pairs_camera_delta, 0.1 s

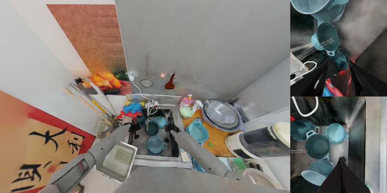R 245 325 870, 0 19 98, 100 1 0, 0. L -73 361 918, 44 37 81, -84 50 22, 55. Base. Camera 1159, 0 -62 -79

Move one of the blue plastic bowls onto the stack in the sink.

R: position x=+0 y=+0 z=+0 | L: position x=+6 y=+10 z=+23 rotation rx=+1.7 ry=+1.2 rz=+5.8 grip=+1 | base forward=+0 left=+0 turn_left=+0.0
